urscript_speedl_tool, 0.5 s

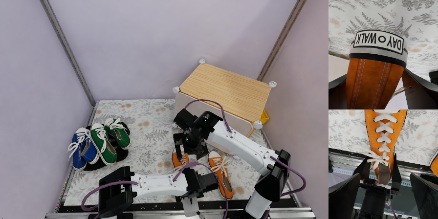R 102 688 324, -15 98 12, 98 13 16, 82. L 91 795 272, 4 95 32, -98 10 -16, 65. Camera 894, 0 75 66, 100 0 0

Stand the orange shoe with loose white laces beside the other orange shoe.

speedl(in_tool([0.000, 0.004, 0.001, -0.01, 0.01, 0.00]), a=5) # right
rq_move(11) # right
speedl(in_tool([0.001, 0.000, 0.001, 0.00, 0.01, 0.00]), a=5) # left
rq_move(179) # left
